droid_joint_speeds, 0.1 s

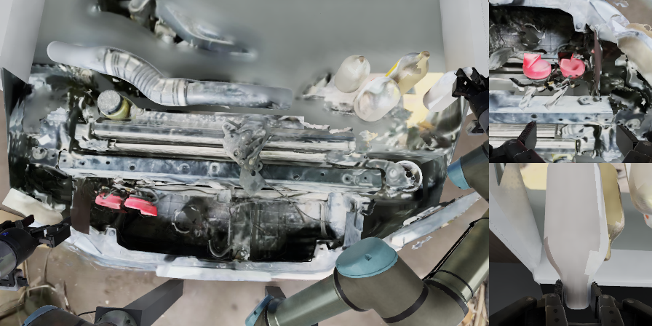R joints 44 -49 60 -154 -48 -27, 836 -718 669, 89 6 -45, -6 100 0, 32. L joints 71 -127 113 -103 -82 -16, 367 358 709, 47 -1 -88, 1 100 0, 88. Camera 357 -122 1530, 21 2 -98, 6 -100 0

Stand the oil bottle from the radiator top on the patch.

[-0.10, 0.56, -0.12, -0.30, 0.58, -0.23, 1.00, 0.00, 0.00, 0.00, 0.00, 0.00, 0.00, 0.00]
